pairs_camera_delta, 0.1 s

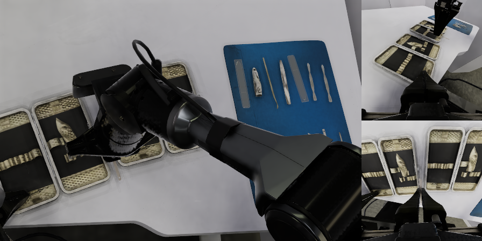R -103 43 829, -25 32 91, 91 -24 33, 4. L -237 115 810, 45 -26 86, 73 66 -18, 0. Camera 851, 22 -33 -92

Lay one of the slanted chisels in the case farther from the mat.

R: position x=-38 y=+0 z=-11 rotation rx=-0.1 ry=+0.4 rz=-1.8 grip=-4 | L: position x=-6 y=+5 z=+6 rotation rx=-1.5 ry=-2.0 rz=-0.1
